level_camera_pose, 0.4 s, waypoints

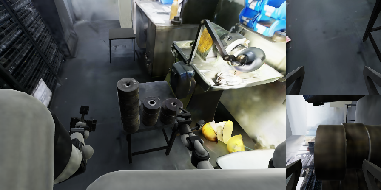R 204 583 475, -19 -1 98, 0 100 1, 88. L -316 724 505, -12 66 74, 98 18 0, 89. Base. Camera 723, 3 69 72, 100 -4 0
R551646369481499598500600501088 L421681376488566574598518500089 B500500500

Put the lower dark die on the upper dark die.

R551645361480500598500600500090
